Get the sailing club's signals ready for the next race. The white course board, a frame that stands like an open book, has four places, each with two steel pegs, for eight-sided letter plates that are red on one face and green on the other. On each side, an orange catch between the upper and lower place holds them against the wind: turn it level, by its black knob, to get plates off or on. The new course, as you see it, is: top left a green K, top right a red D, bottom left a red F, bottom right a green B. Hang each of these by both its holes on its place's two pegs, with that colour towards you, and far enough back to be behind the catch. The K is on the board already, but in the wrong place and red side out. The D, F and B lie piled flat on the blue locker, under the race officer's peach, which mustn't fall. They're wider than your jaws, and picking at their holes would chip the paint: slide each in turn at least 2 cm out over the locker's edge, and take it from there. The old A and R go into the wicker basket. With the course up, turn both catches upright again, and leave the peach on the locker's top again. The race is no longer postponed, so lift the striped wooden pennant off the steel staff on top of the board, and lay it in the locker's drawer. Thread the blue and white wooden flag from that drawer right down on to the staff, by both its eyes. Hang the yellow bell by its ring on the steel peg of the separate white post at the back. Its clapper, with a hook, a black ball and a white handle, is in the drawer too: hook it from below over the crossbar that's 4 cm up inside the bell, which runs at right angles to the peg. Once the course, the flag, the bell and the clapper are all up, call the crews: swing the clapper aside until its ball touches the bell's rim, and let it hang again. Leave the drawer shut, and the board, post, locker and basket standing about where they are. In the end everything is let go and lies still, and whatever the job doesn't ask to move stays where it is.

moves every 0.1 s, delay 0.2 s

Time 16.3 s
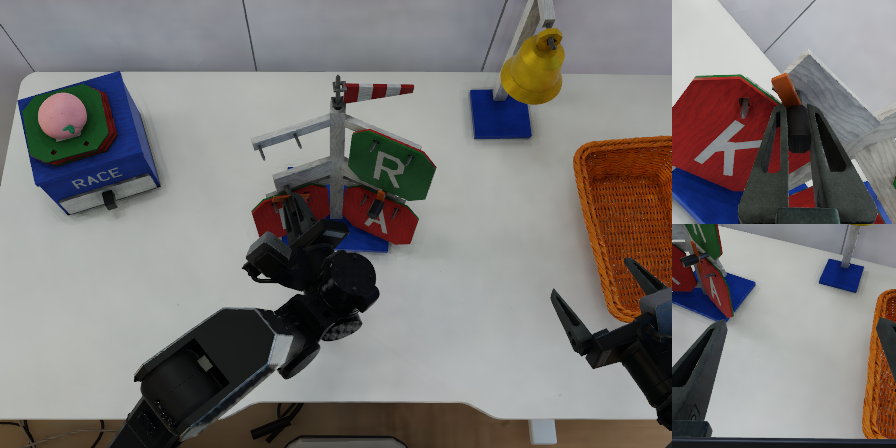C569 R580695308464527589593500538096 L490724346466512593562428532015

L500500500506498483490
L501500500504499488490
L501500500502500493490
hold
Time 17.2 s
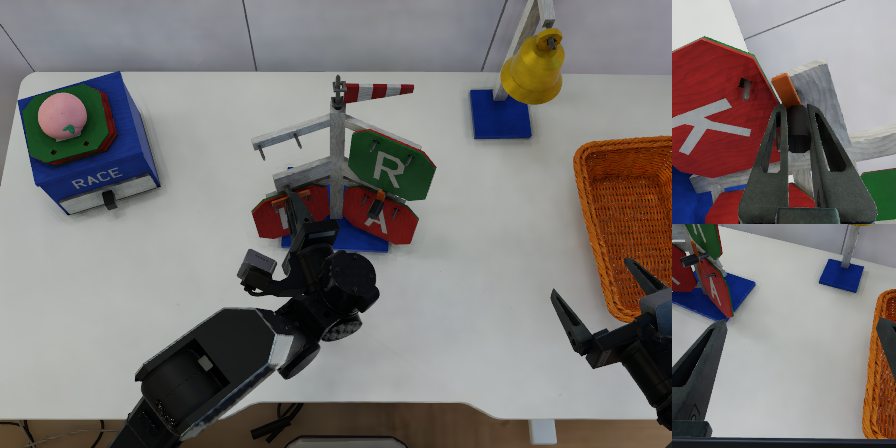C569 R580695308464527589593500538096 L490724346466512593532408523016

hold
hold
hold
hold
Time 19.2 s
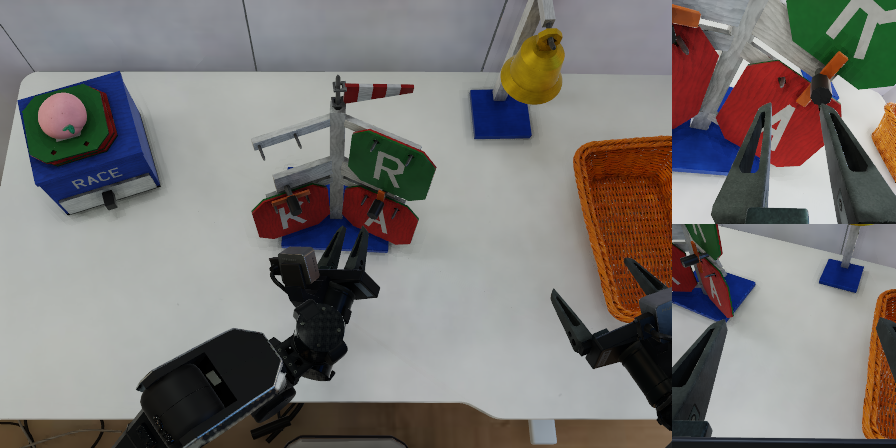C569 R580695308464527589593500538096 L512724334532510594583449477032

L512500518502505505500
L511502523
L511505522
L510504521
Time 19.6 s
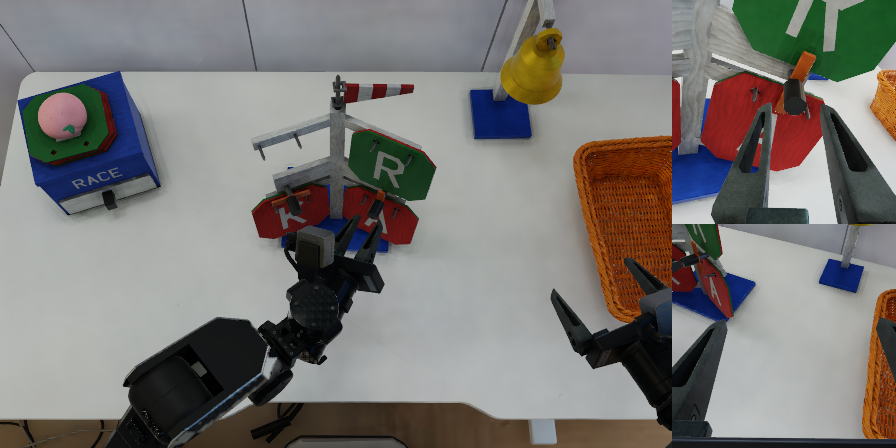C569 R580695308464527589593500538096 L517722338544512589585461463032

L506503512
L502501505
hold
hold
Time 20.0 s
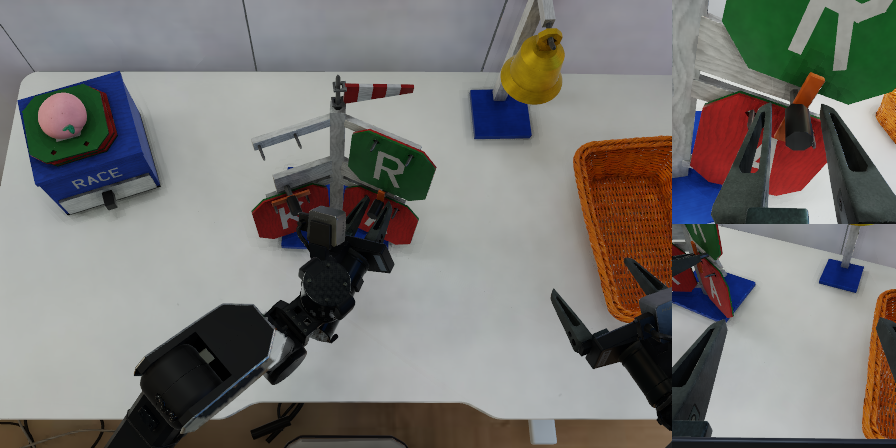C569 R580695308464527589593500538096 L520723344544512589585461464032

L500501501500501500467
L500500501500501500467
L499501501500500501480
L499501501500500501485
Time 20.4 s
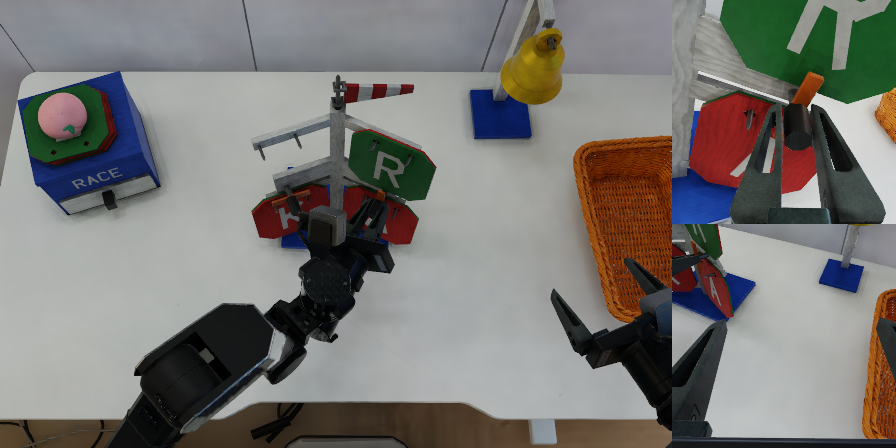C569 R580695308464527589593500538096 L520724344544512589584461463017

L499500501500500500485
L499500501500500500485
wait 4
L499500500503501506490
L499500500507501513490
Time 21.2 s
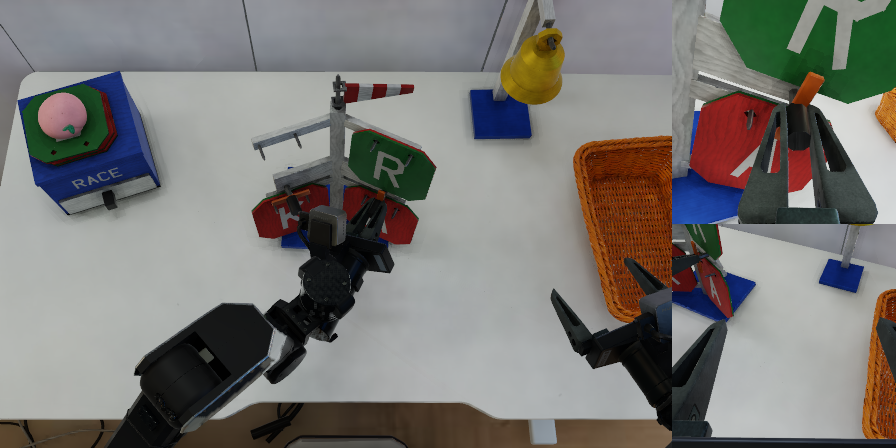C569 R580695308464527589593500538096 L520724344544512589584461463015

L500500500511502522490
L500500500515503528490
L500500500518504533490
L500500500519505537490
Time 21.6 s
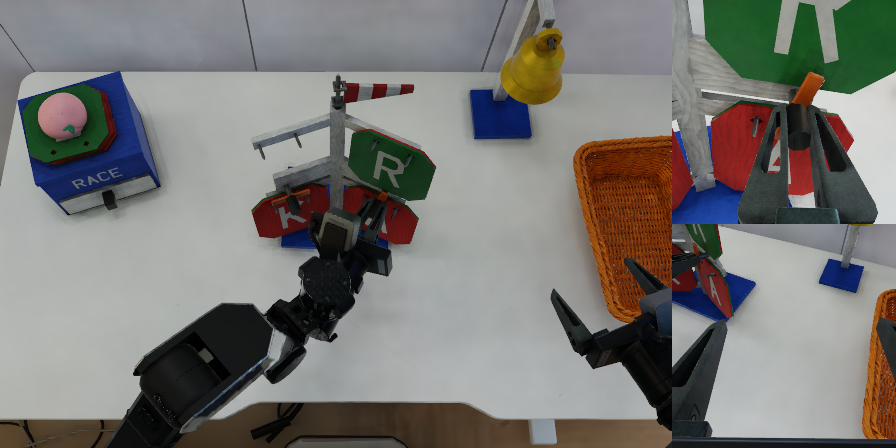C569 R580695308464527589593500538096 L520724344545512589589488457015

L500501500520505538490
L500500500520505538490
L499500500518504535490
L500500500517504532490
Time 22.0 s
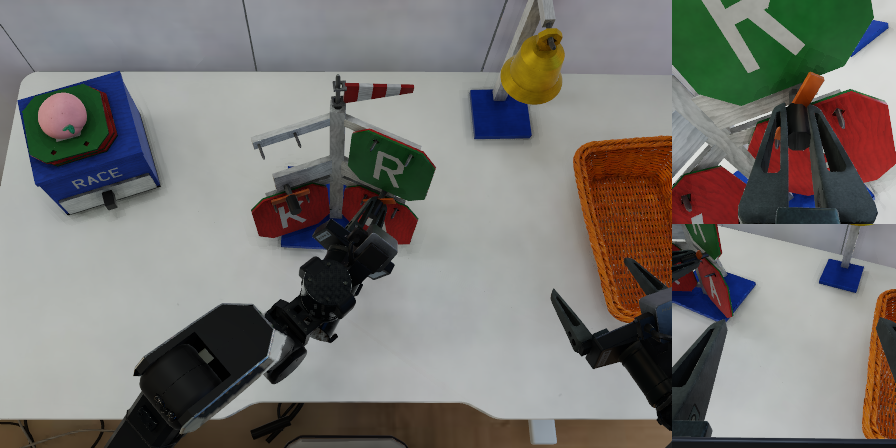C569 R580695308464527589593500538096 L520724344545512589575549456015

L499500501514503527490
L499500501511503522490
L500500500508502516490
L499500501506501511490
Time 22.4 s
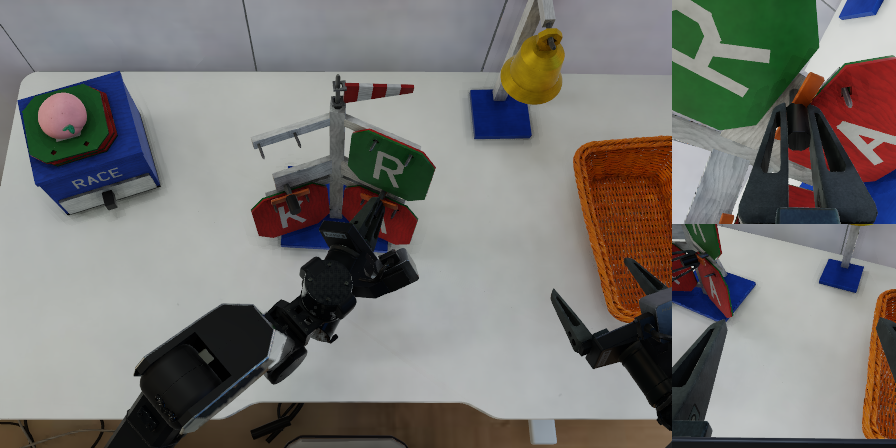C569 R580695308464527589593500538096 L520724344545512589543584467015

L499500501503500506490
hold
hold
hold
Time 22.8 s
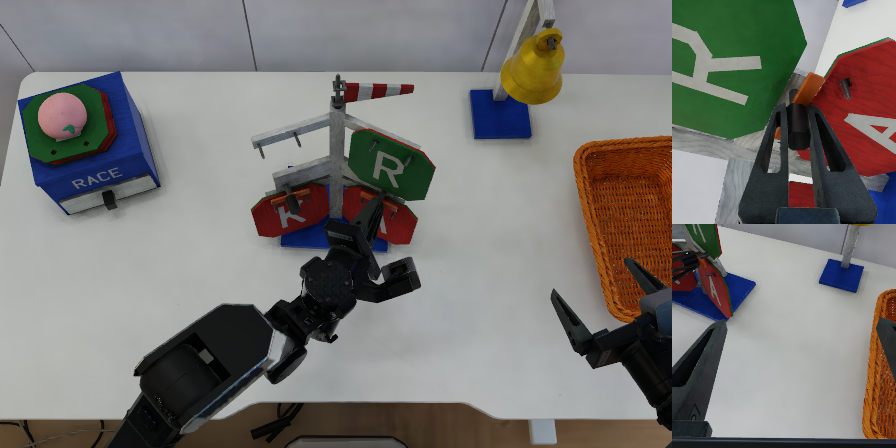C569 R580695308464527589593500538096 L520724344545512589530591472015

R493499509501495501460 L500500500500499500519
R485498518500491502460 L500500500500499500519
R473502532498484503460 L500499500500500500516
R465503541498478503472 L503500498
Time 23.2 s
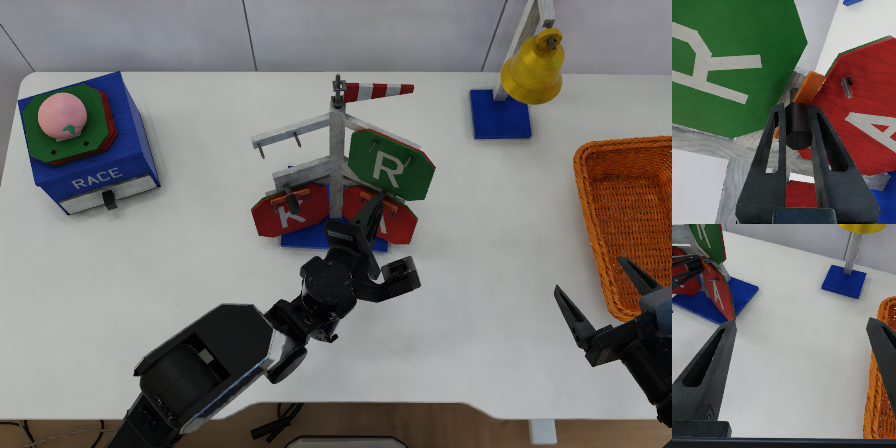C569 R579694308462525589592500539084 L520724344544512589530591473017

R460508547497475504484 L497498488
R457513549497475504495 L492497478
R456519547497475504500 L482493472499500499500
R456523545497474504500 L478487470498500497500
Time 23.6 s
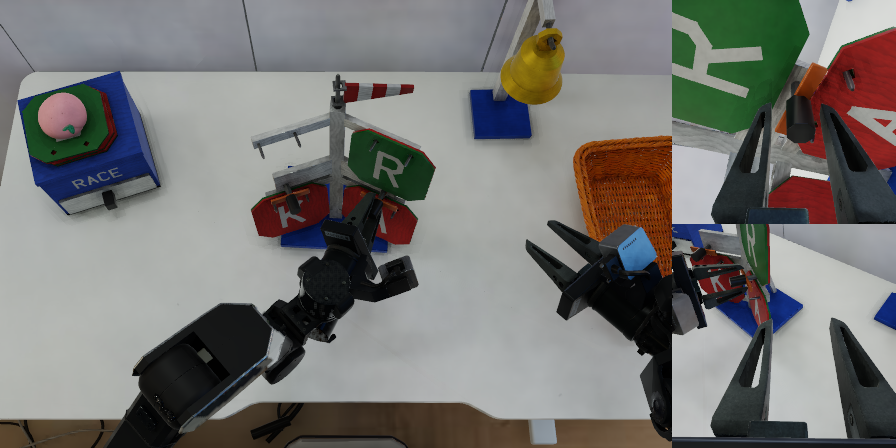C569 R564695324435524572575506566037 L518724343543512589530592473032

R461523537498479504500 L465476487494498491500
R465522531498484503500 L457467503491497487500
R469517522499489502500 L446461512490494485500
R471511518500494501500 L442462509490494484500
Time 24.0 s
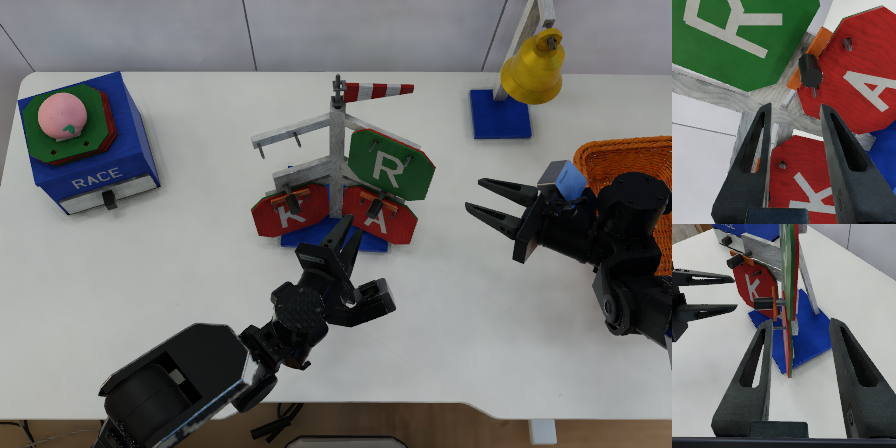C569 R548703339415522548551511586037 L510719335544515588537587467032

R471509515 L441466500489494483500
R471508514 L439469495489493482500
R475507512 L440471487489493482500
R479506509 L440474482488493481500
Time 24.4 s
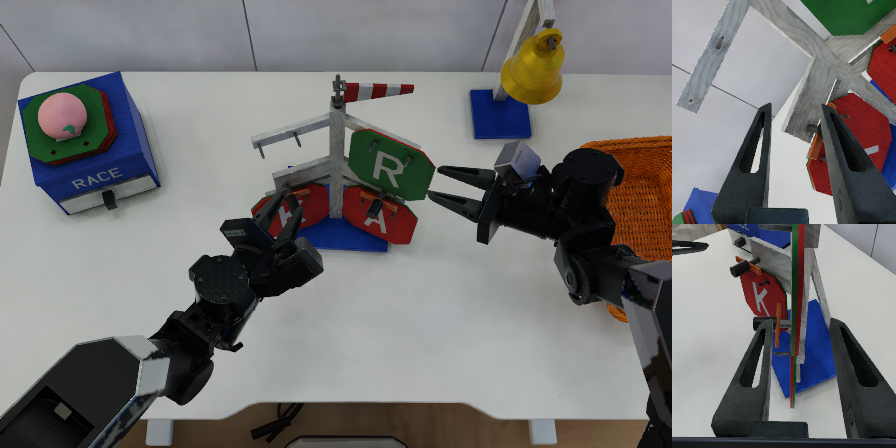C569 R538706344411521541544512589037 L491707338542518589556572459032

R488503506 L442478474488493480500
R495501502 L442481469489492480500
L448488463489491480500
L452491460489491479500
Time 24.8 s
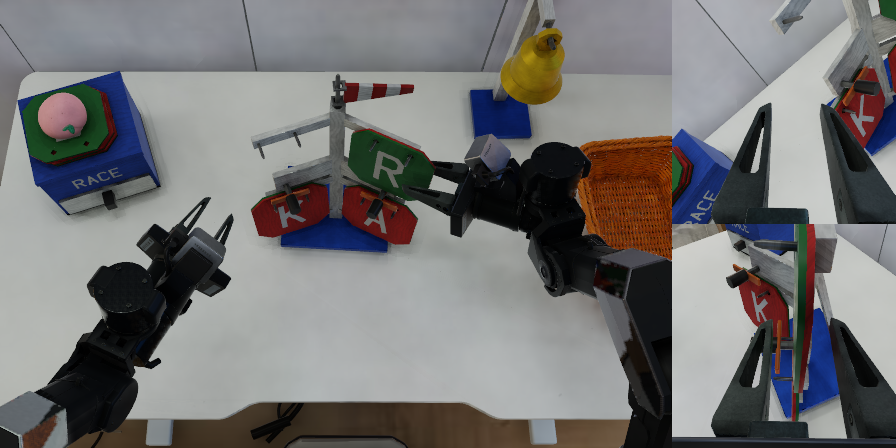C569 R530708347411521540543512589037 L469698331540522589576546454032

L463496461490493481500
L470499465492493484500
L480501473494495488500
L486503480495496492500
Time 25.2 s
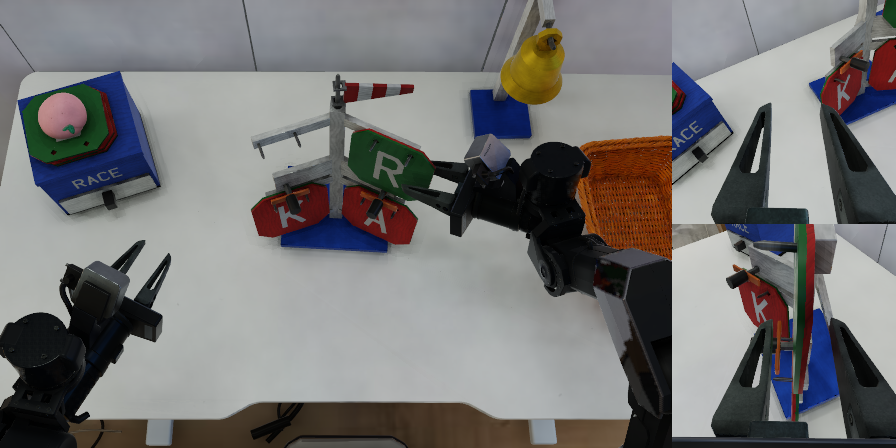C569 R530708347411521540543512589037 L452694316538525589589514458032

L493502489498497496500
L498501495
L500501498
hold
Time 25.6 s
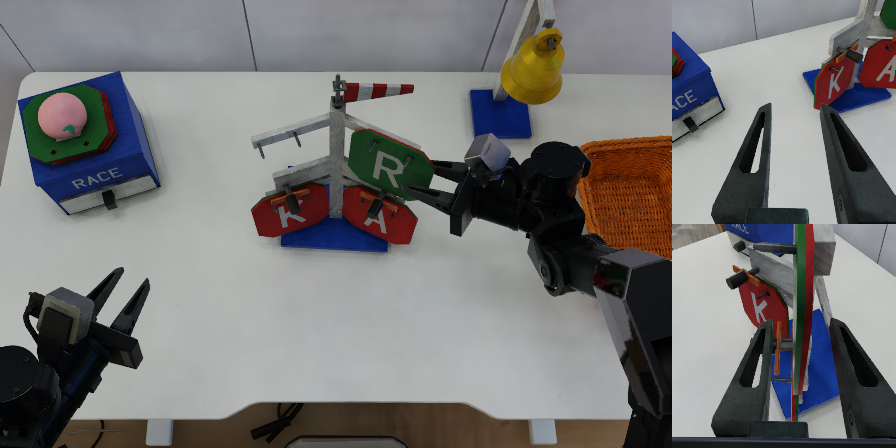C569 R530708347411521540543512589037 L447695308537526590593500462032

R500501501500500500464
R500501500500500500464
R500501500500500500477
R501500501500501500495
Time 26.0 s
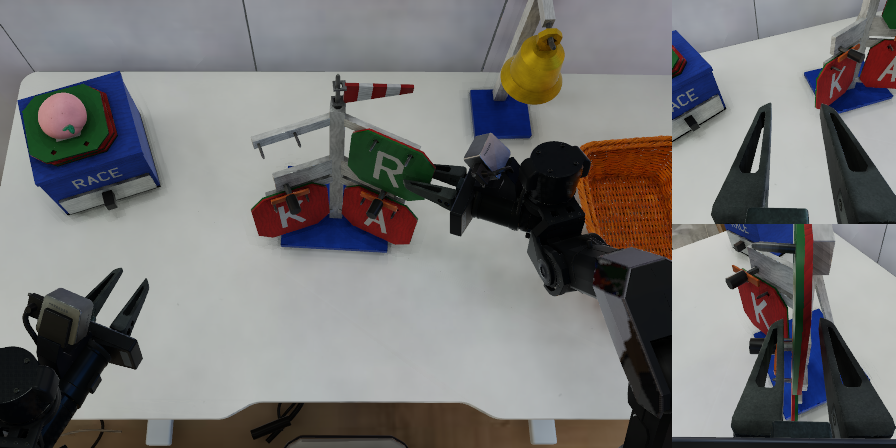C569 R530708347411521540543512589015 L446695308536526590593500463032

R501500501500501500495
R501500501500501500495
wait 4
R497498494
R494496489
R490496482
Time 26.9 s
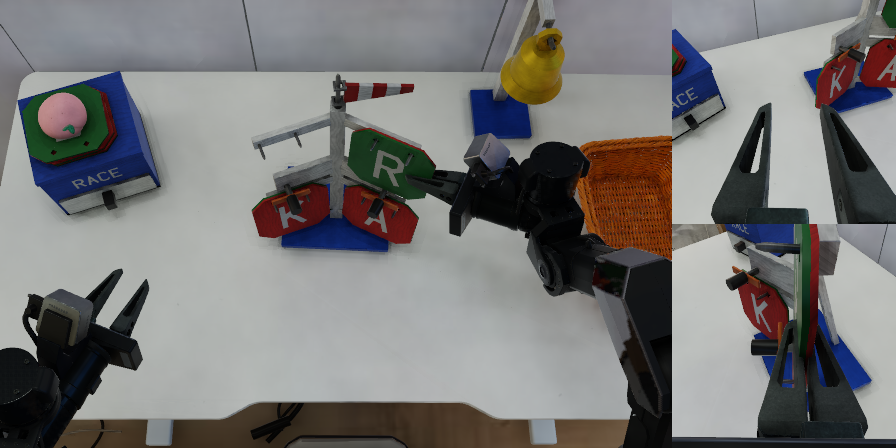C569 R530708348411520541544512589006 L446695308536526590593500463032

R487495476
R483493468500497500495
R480491462500497500495
R500496457497497502495
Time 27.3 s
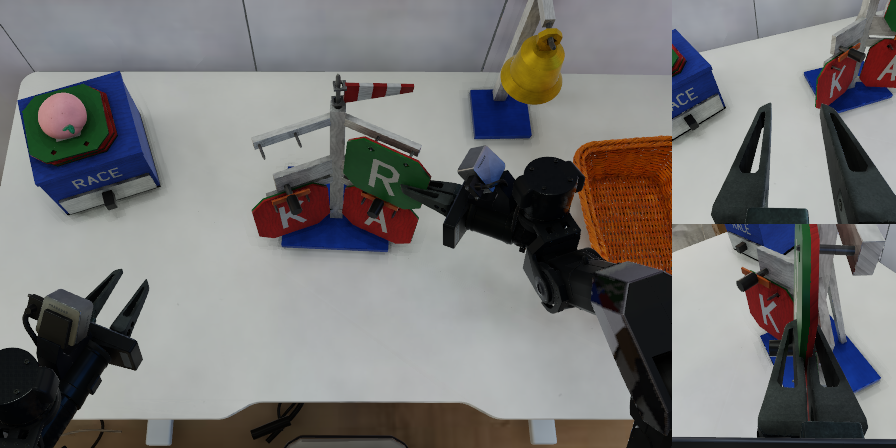C569 R527707342412521543546512588006 L446695308536526590593500463032

R522502455494498504495
R548511467487504506495
R561513478483509507495
R569512496480516508495
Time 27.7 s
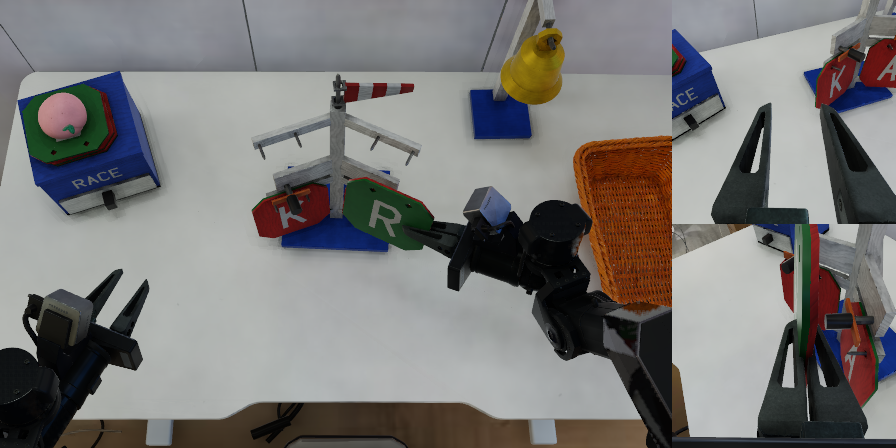C569 R530708328411522541545520587006 L446695308536526590593500463032

R569510508478520509495
R568507518478522511495
R566506523479522512495
R566505525480523512495
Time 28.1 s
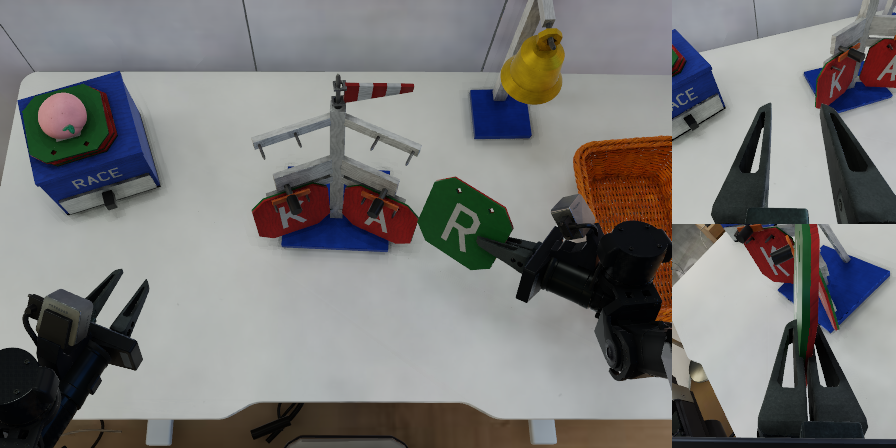C569 R556713328420527553559549564006 L446695308536526590593500463032

R567505525479523513495
R567506523478523514495
R568505522479524515495
R568507518479524517495
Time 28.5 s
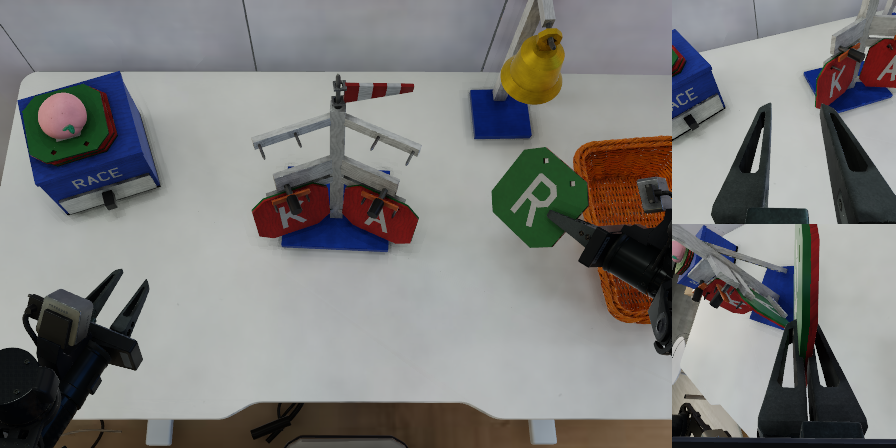C569 R581716338435534568563573524006 L446695308536526590593500463032

R568508514479524518495
R564510510479524519495
R560510507480523520495
R548518503482520519495
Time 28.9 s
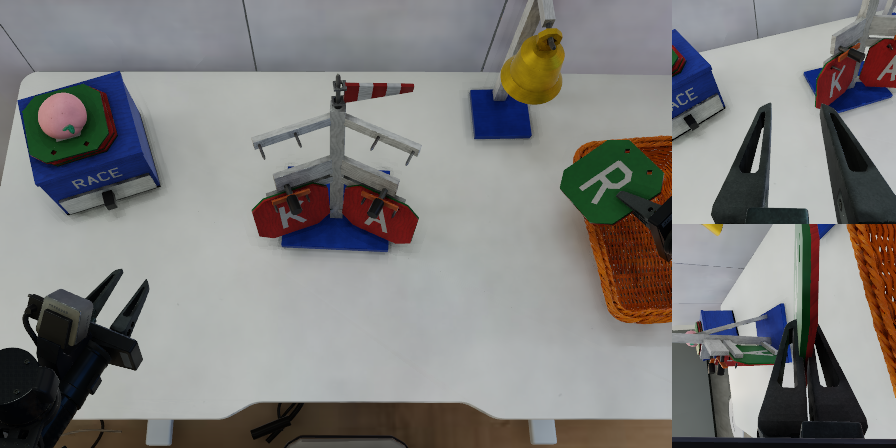C569 R607720345451544575545587478006 L446695308536526590593500463032

R539526501484517517495
R521537500490509511495
R510543500496504505495
R501542499498501503495
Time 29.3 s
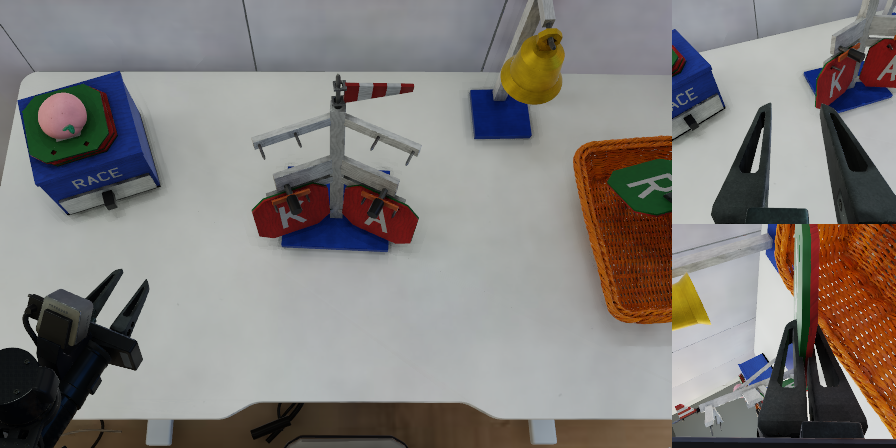C569 R623726346460552575517585450006 L446695308536526590593500463032

R498538497499500503495
R498528498
R499521498
R499510499
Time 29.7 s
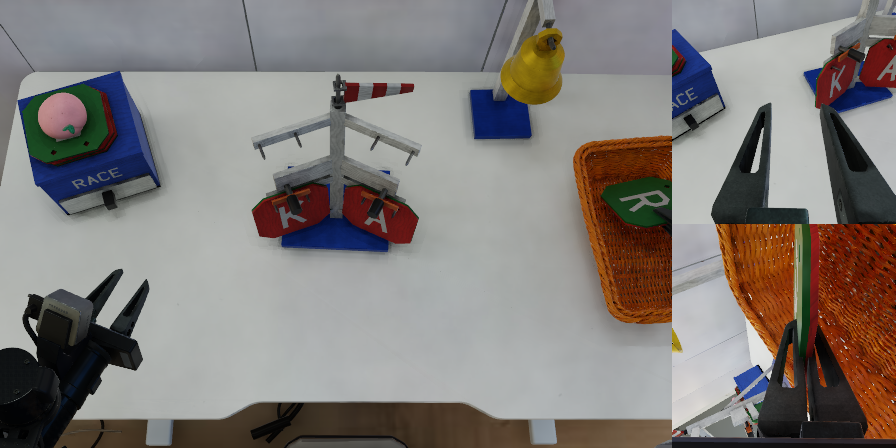C569 R626743347461554575512583446006 L446695308536526590593500463032

R499502499
R498501499
R498501499
R499501499
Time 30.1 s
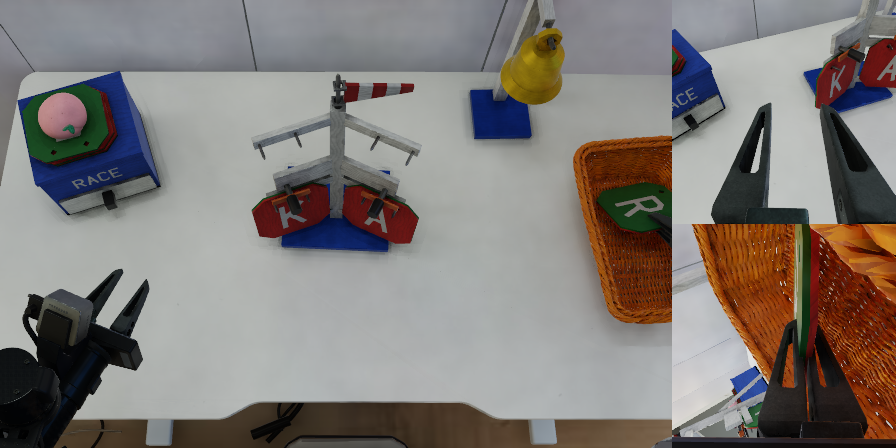C569 R626746347461553575511584446006 L446695308536526590593500463032

R499501499
R499501499
hold
hold
R499500499499499500540
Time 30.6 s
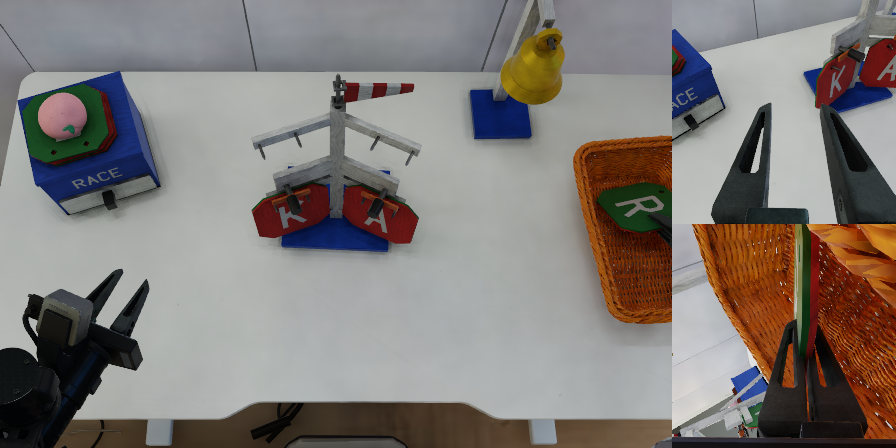C569 R626746347461553575511584447006 L446695308536526590593500463032

R499500499499499500540
R500499500500500500536
R501497502501500499516
R500498501
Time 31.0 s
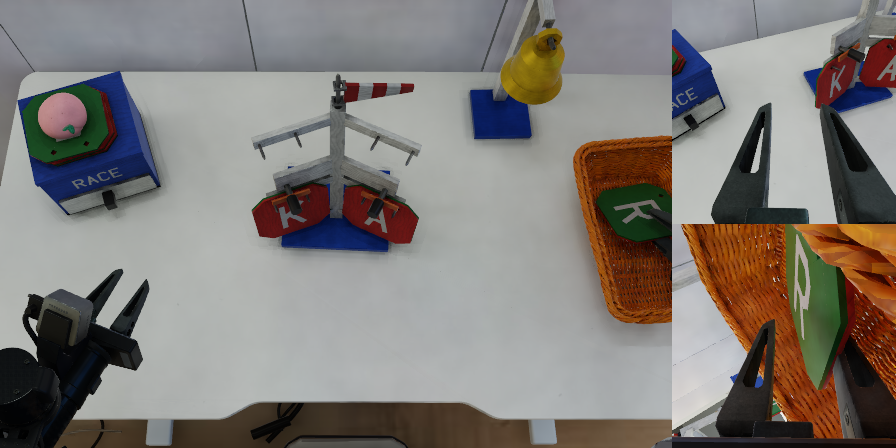C569 R625747346460554574511583445040 L446695308536526590593500463032

hold
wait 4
R504494494
R507489487
R510482484
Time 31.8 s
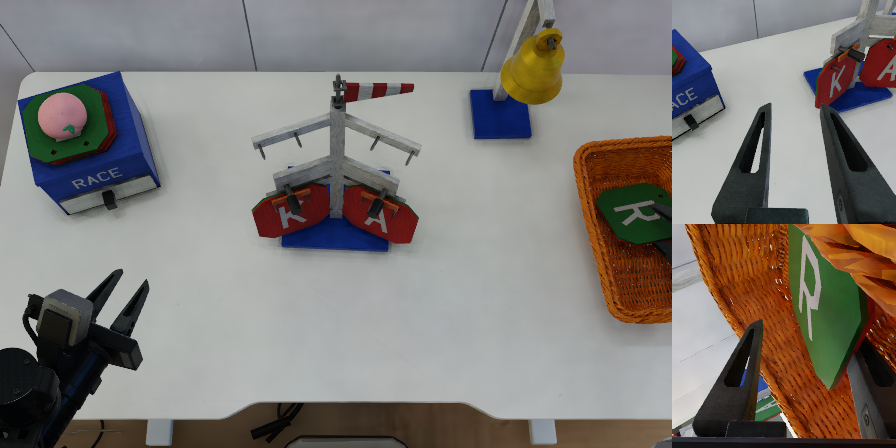C569 R625747346460554574511583445050 L446695308536526590593500463032

R510479484
R508471488
R506463492
R489459499507492492500
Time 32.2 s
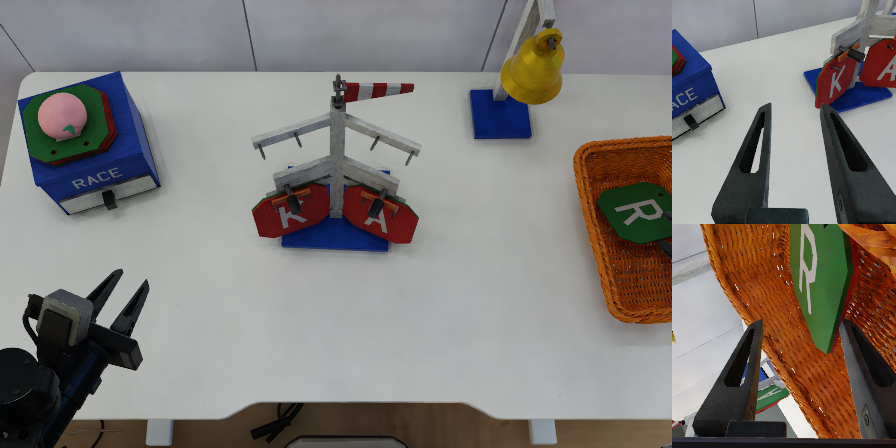C569 R628743341460555573511583445050 L446695308536526590593500463032

R471461504512484485500
R454477505515478482500
R445490505517475480500
R441501501517474482500
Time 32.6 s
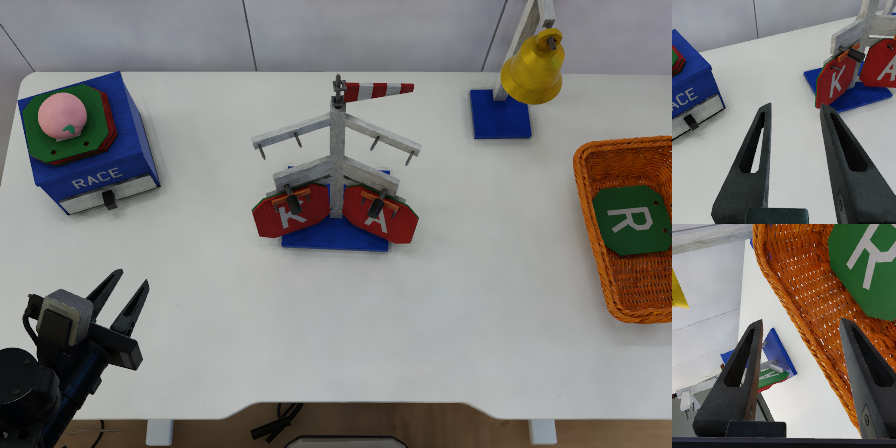C569 R623728340457552574529585457050 L446695308536526590593500463032

R439505499517472483500
R437507497518472484500
R436508496518472485500
R434512494518471487500
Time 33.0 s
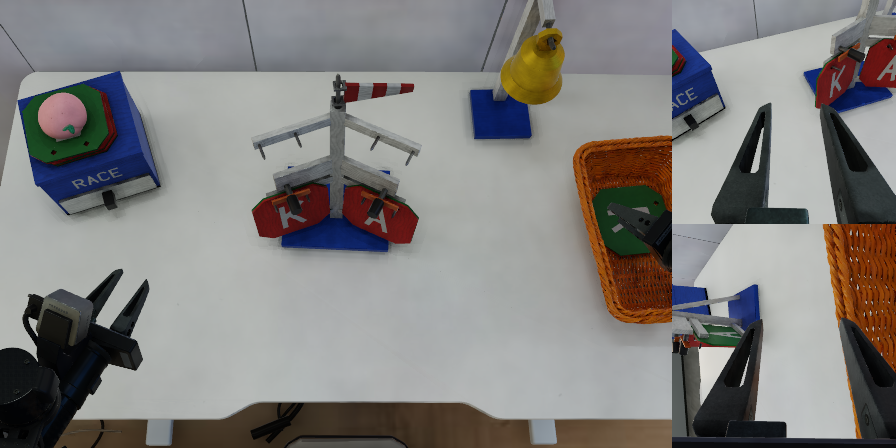C569 R602727341444546569561579496050 L446695308536526590593500463032

R434515493518470488500
R433519492519471489500
R433520492519471489500
R433519494521473489500
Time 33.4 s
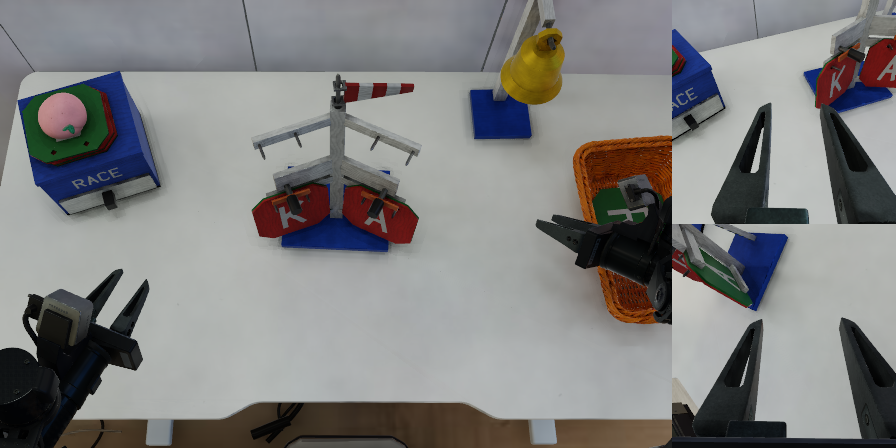C569 R580730340430541558568563538050 L446695308536526590593500463032

R434516497522475489500
R441512500521480489500
R449508503520484490500
R459505507514490494500
